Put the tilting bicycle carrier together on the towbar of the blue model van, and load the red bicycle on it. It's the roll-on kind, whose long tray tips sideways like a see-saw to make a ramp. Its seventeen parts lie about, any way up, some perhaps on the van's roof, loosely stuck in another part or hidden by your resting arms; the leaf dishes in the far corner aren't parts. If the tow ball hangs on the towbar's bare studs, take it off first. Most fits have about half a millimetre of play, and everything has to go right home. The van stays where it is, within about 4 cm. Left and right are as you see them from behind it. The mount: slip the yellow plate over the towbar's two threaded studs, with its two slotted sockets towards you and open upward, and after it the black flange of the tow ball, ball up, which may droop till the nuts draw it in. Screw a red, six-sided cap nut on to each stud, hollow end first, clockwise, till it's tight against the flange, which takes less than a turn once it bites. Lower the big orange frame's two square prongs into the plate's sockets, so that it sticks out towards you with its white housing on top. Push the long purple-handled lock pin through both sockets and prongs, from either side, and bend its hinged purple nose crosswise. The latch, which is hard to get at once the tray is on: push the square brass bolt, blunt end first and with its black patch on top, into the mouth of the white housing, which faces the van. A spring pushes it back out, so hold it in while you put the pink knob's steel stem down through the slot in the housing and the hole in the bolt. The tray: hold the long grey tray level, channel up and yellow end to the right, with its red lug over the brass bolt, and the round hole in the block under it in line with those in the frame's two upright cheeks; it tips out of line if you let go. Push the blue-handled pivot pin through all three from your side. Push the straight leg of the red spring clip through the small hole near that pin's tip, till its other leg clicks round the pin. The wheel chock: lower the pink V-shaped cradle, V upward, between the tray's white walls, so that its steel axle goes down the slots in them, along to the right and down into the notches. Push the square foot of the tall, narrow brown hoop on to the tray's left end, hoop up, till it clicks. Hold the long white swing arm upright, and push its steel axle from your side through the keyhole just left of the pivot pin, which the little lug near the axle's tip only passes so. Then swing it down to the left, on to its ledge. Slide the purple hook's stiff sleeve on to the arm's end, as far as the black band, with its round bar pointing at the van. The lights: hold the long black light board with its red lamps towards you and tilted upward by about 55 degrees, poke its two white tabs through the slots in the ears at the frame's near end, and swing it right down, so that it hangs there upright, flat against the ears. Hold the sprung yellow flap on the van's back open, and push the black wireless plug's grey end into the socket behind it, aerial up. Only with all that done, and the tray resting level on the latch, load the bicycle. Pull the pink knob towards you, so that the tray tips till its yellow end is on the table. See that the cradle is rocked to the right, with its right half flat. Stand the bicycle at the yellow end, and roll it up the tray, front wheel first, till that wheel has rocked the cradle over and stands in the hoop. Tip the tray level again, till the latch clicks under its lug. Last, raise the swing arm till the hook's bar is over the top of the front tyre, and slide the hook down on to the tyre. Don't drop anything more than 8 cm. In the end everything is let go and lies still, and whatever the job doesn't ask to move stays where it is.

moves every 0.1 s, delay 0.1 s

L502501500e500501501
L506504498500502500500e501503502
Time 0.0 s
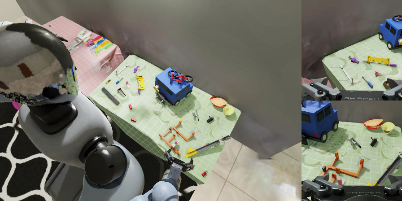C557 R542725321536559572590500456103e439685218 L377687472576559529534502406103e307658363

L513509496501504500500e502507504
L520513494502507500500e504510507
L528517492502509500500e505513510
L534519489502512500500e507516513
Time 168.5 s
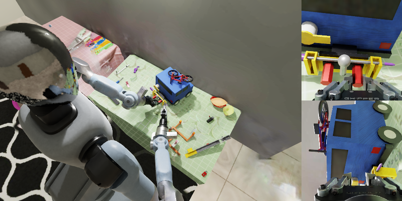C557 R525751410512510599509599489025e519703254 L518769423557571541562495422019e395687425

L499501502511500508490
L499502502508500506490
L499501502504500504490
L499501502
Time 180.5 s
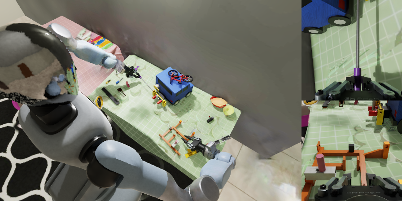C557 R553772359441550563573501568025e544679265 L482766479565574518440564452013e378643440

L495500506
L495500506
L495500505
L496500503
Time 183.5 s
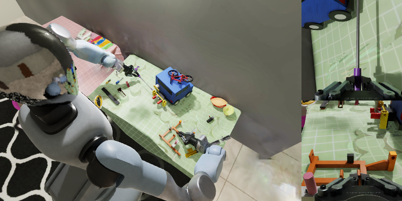C557 R544775369441550563573501568006e542682266 L480766481565574518440564452013e376642439

R500500500500500500495
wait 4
R500494500 L493488494495500501490
R500487500 L486476488491499501490
R500482501 L486468489491498500490
R500486503 L494480491494500500490
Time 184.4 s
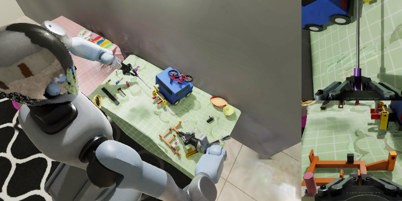C557 R544771368441551563573501568006e543679263 L474758477563577510439557445013e369638438

R506476497 L499475482492500500490
R513464489 L497465469486498501490
R501458505 L505458463485498501490
R479460525501501500495 L513460459486499501490
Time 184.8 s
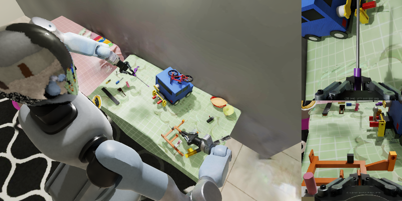C557 R548761366442552564575501566006e544675259 L473747467561579498439545434013e363634436

R466468531 L518471461488499500490e494498498
R470476526 L519482467489499500490e500503500
R474482525501500500495 L518489468489499501490
R484487516 L512494481494500500490
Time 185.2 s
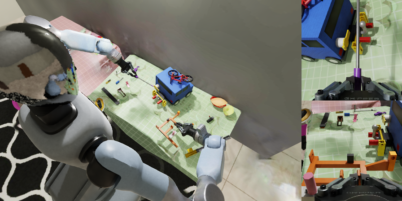C557 R536752377443551564575502566006e545672257 L479738452560579486441532426013e362632436

R483488516 L516504484494500500490
R480489522501501500495 L521513481491499501490
R473485527 L524517478490499502490
R472487527 L513511489494499501490
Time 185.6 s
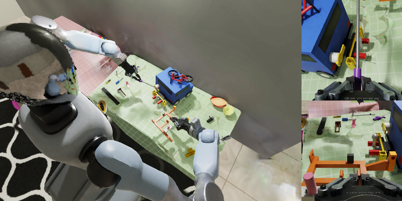C557 R529749385443551565576502565006e545672258 L487741444560577477441523422013e368633438

R474488528501500500495 L504504498
R473488528
R473490527500500501495
R474492528
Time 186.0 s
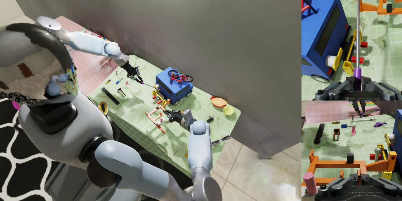C557 R519745396444551566577502564006e545675264 L488742444559577476441522422013e371635438

R474493528
R475495528501500500495
R476496529
R476497529500501500495
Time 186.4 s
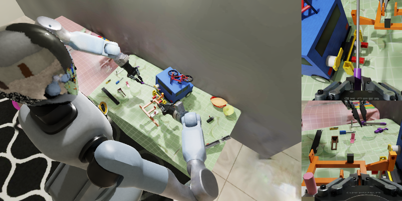C557 R509745407444551566577502564006e545680272 L488742444560577476441522422013e371635438

R478501530
R479505530
R483507528500501501495
R492504516
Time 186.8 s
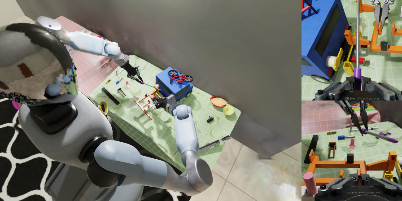C557 R501747419445551567578503562006e543684281 L488742444560577476441522422013e371635438

R496506513
R497510515
R495509515
R498506511
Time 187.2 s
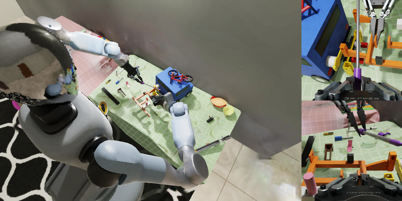C557 R498751425445551567578503562006e541687287 L488742444560577476441522422013e371635438

R500506507
R500507503
R500508501
R499507501
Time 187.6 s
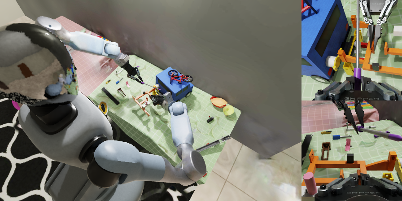C557 R499754426446551567578503562006e540688289 L488742444560577476441522422013e371635438

R499505501
R499504501
R499505501
R499504501
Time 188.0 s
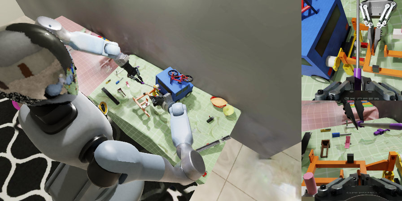C557 R498755426446551567578503562006e540689290 L488742444560577476441522422013e371635438

R499502501
hold
hold
hold
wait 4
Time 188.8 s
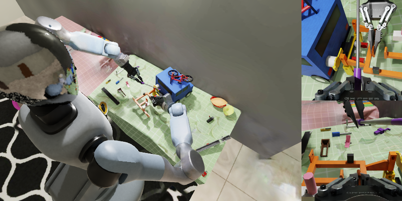C557 R498756426445550567578503562006e539690290 L488742444560577476441522422013e371635438

R500502500
R500504500
R500505500
R500505500
R500505500
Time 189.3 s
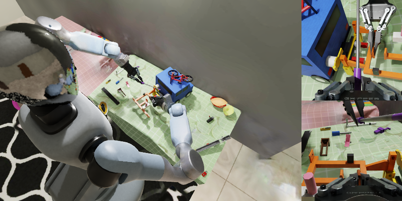C557 R498758427445550567578503562006e539690291 L488742444560577476441522422013e371635438

R500505500
R500504500
R500503499
R500503499
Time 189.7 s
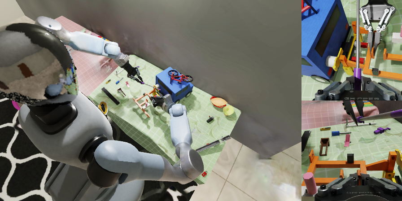C557 R498758427445550567578503562006e539690291 L488742444560577476441522422013e371635438

R500502500
hold
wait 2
R500504500
R500508500
